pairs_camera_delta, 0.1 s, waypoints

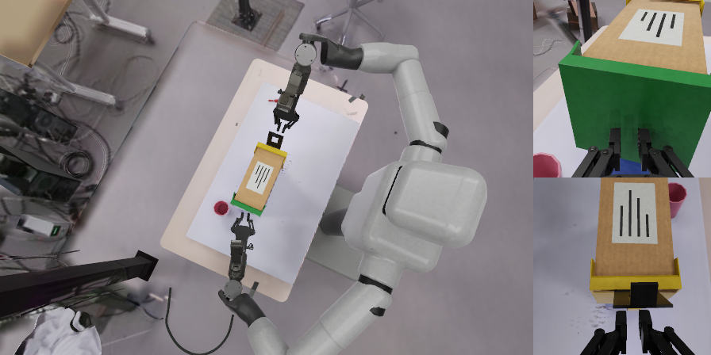R 51 -168 986, -28 78 56, -93 -36 4, 11. L -80 143 1064, 12 -93 35, 99 13 -2, 16. Camera 1240, 0 -19 -98

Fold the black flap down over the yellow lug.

R: position x=-16 y=+14 z=-19 rotation rx=+9.0 ry=+4.7 rz=-0.7 grip=+1 | L: position x=-1 y=+0 z=+1 rotation rx=-0.3 ry=+0.2 rz=+0.4 grip=+1
